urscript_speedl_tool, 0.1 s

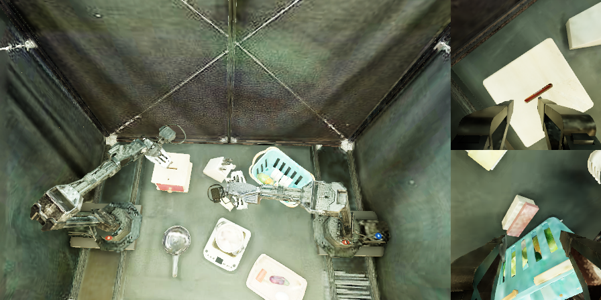R 87 1153 357, 24 94 24, -15 -20 97, 62. L -255 1076 472, 17 96 22, 78 0 -63, 29. Camera 1259, 0 90 43, 100 0 0

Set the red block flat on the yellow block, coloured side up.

speedl(in_tool([-0.006, -0.005, 0.046, 0.08, -0.10, -0.11]), a=5) # right
rq_move(0) # right
speedl(in_tool([0.000, 0.000, 0.000, 0.00, 0.00, 0.00]), a=5) # left
rq_move(133) # left
